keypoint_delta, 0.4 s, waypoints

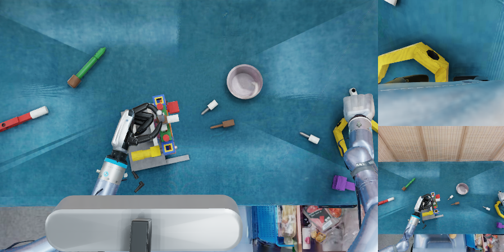R 502 1128 205, 7 97 -24, 5 23 97, 36, tips -17 92 119, -34 118 143, -35 76 91, -47 74 74, -61 70 60. L -68 902 166, 93 -31 22, -23 -1 97, 13, tips 6 97 111, 29 106 142, 31 83 91, 43 84 73, 56 79 58. Camera 1152, 0 99 16, 100 0 0

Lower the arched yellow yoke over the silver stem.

R502510498499499497500500506t500500499i500499500 L500500500503500487497500513t500500500i500499500
